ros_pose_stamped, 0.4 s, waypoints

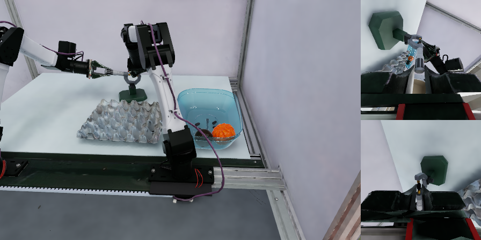R 504 -66 122, 53 -3 -85, -84 -11 -53, 12. L 469 46 145, 28 -93 -25, 35 -14 93, 24. Camera -552 -333 565, 84 5 -55, 5 -100 0
right_pose: {position: {x: 0.5037, y: -0.0661, z: 0.1224}, orientation: {x: -0.712, y: 0.645, z: -0.214, w: 0.175}}
right_gripper: {position: 0.0116}
left_pose: {position: {x: 0.4685, y: 0.0456, z: 0.1450}, orientation: {x: 0.755, y: 0.229, z: 0.000, w: 0.614}}
left_gripper: {position: 0.0238}

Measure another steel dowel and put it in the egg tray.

right_pose: {position: {x: 0.5068, y: -0.0724, z: 0.1224}, orientation: {x: -0.708, y: 0.648, z: -0.226, w: 0.167}}
right_gripper: {position: 0.0000}
left_pose: {position: {x: 0.4674, y: 0.0455, z: 0.1449}, orientation: {x: 0.786, y: 0.082, z: 0.118, w: 0.601}}
left_gripper: {position: 0.0000}
